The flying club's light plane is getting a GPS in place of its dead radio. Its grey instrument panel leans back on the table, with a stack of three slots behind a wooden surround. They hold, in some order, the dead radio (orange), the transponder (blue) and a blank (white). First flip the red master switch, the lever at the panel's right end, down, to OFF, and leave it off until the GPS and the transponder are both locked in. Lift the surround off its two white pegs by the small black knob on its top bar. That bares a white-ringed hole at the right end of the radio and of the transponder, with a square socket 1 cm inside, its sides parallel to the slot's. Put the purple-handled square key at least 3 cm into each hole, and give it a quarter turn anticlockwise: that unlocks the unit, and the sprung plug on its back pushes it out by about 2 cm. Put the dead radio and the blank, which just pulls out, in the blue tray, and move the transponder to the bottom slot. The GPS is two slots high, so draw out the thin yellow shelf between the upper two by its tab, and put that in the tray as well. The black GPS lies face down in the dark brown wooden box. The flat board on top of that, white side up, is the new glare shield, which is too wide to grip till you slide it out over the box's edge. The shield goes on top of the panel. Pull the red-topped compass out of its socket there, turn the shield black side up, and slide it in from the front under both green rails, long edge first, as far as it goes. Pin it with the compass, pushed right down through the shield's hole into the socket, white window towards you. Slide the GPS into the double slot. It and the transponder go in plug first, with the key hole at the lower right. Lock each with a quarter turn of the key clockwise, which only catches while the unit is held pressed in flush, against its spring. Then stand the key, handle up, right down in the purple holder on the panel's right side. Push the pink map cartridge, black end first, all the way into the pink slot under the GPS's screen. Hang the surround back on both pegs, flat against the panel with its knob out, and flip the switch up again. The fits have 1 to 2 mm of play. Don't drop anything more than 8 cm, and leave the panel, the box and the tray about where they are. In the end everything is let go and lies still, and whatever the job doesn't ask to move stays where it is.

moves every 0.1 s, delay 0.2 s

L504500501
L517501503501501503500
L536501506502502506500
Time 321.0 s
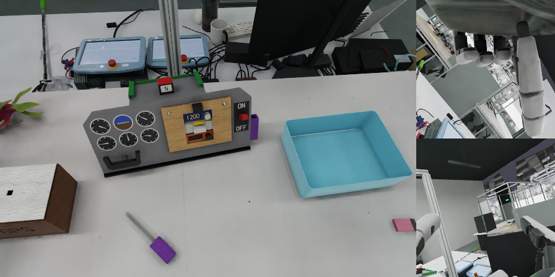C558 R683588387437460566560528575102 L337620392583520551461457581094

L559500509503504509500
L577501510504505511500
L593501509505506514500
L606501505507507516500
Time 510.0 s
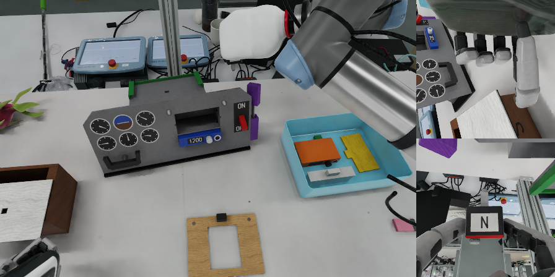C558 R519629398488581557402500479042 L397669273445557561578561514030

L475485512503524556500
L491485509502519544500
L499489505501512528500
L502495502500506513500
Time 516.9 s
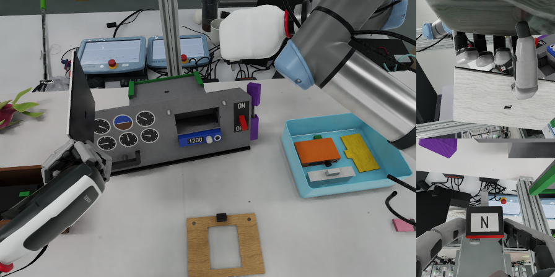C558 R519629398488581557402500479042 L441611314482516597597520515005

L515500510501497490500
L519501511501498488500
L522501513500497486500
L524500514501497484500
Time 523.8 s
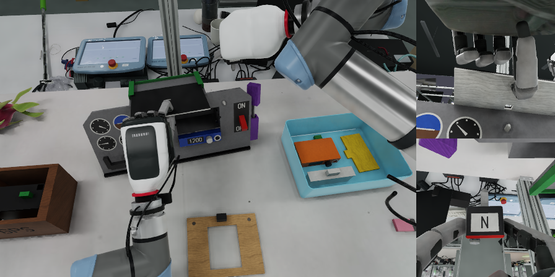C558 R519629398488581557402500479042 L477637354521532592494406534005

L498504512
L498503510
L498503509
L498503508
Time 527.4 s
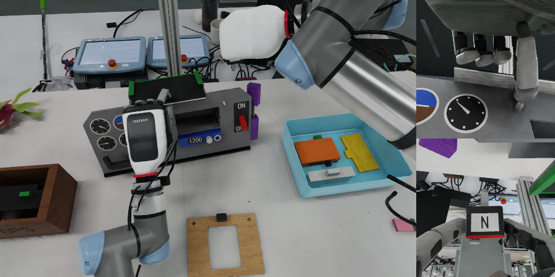C558 R519629398488581557402500479042 L475643367522530593493406532013

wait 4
L502495490501501503500
L508482464505503511500
L514464431510504521500
L514449409514505526500
L509444411515503524500
L504456435512502517500
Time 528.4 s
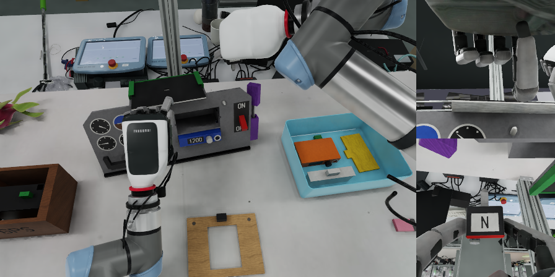C558 R519629398488581557402500479042 L478634353520526594510404525013

L501479468506501508500
L500495491
hold
hold
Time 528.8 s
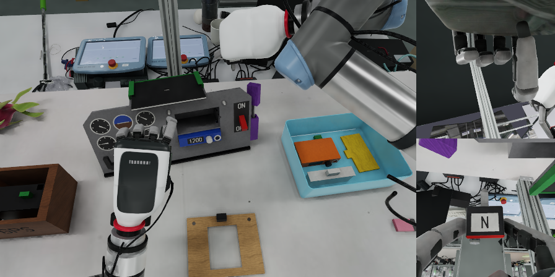C558 R519629398488581557402500479042 L480621332518518597529405512013

hold
L499497500501500501500
L497490504505501503500
L495480510510503507500
L492471516515505511500
L491468518517506515500
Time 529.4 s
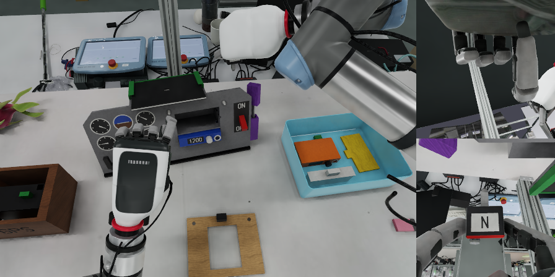C558 R519629398488581557402500479042 L479618333519515597531405509013

L491467518518508518500
L490473519518510521500
L489484519517511525500
L485497519515512528500
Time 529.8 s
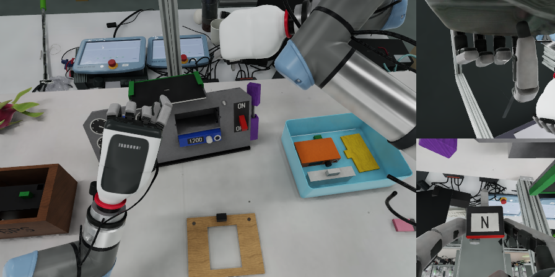C558 R519629398488581557402500479042 L476608339526500597548413487013

L480510518511511530500
L473522518507511530500
L466531518503510530500
L459537517499508529500
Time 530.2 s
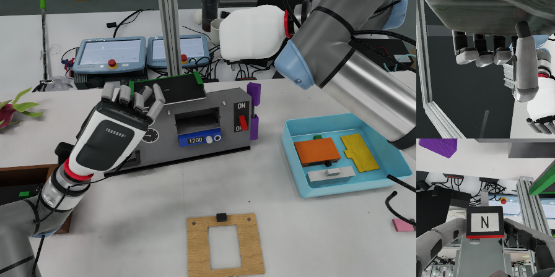C558 R519629398488581557402500479042 L471608345541496591571439465013

L453539515496506527500
L452538511495504523500
L455533509495503519500
L464525505495502514500
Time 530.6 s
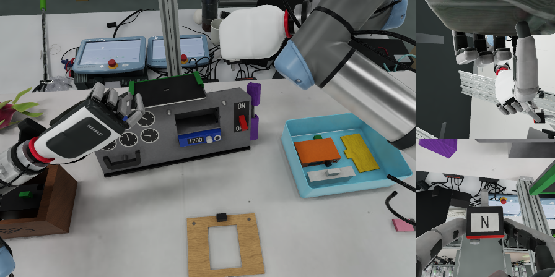C558 R519629398488581557402500479042 L458619350548511587583463459013

L476515503496501509500
L488506501498501504500
L496501501
hold
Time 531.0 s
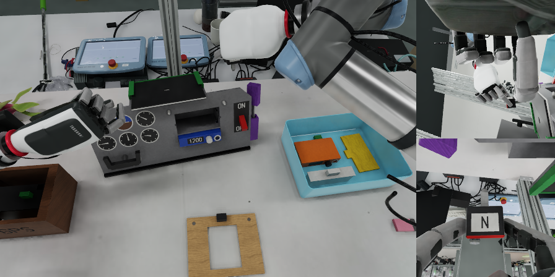C558 R519629398488581557402500479042 L445629352547526584588477458013

hold
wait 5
R468503497
R401510485
R341513466500501500490
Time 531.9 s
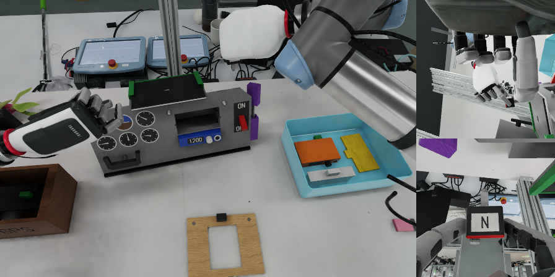C558 R518629398488581557402500479042 L444629353548526584588478457013

R379507471
R417502473
R471500490
R477501492
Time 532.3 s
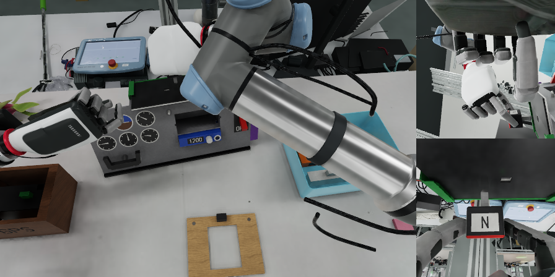C558 R477633389488581557402500480042 L444629353548526584588478457013

hold
hold
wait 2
R500501498499500499490 L500500500500500500525
R499503496498499499490 L500500500500500500525
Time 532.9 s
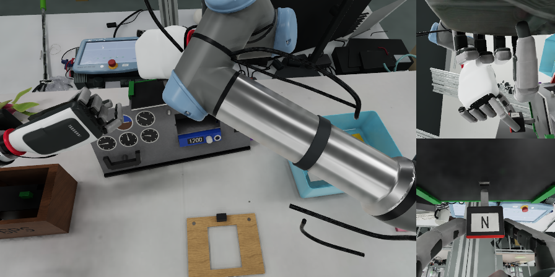C558 R470633386488581557402500480042 L444629353548526584588478457013

R500506496 L500500500500500500515
R500507497 L500500500500500500506
R501504499 L500500500500500500505
R502507498 L500500500500500500505
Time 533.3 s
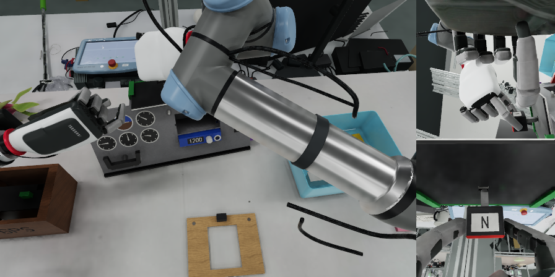C558 R470634385488582556402500479042 L444629353548526584588478457032

R501506498 L500500500500500500505
R501507498 L500500500500500500505
R501506498 L500500500500500500505
R501506498 L500500500500500500505
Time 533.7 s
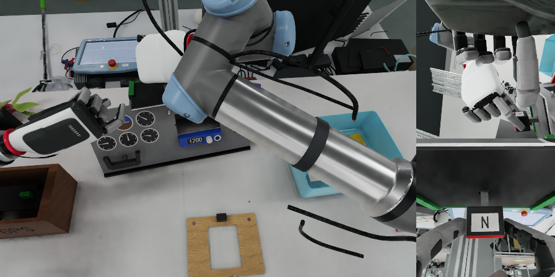C558 R470636385488582556402500479042 L444629353548526584588478457032

R501506497 L500500500500500500505
R501506497 L500500500500500500505
R501505498 L500500500500500500505
R501506498 L500500500500500500505
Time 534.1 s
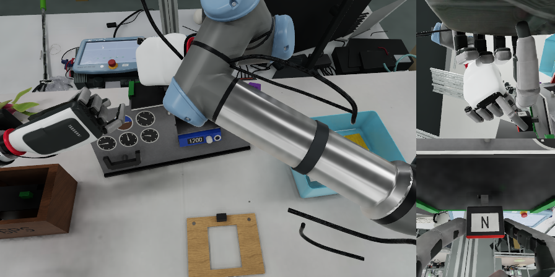C558 R470637384488582556402500479042 L444629353548526584588478457032

R501506498 L500500500500500500505
R501507497 L500500500500500500505
R501507496 L500500500500500500505
R501508496 L500500500500500500505
R501505497 L500500500500500500505
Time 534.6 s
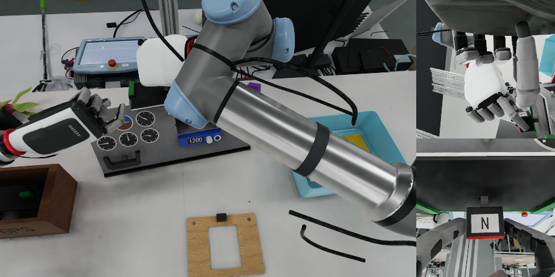C558 R470638384488582556402500479042 L444629353548526584588478457032

R501504498 L500500500500500500505
R501505498 L500500500500500500505
R501505498 L500500500500500500505
R501505498 L500500500500500500505
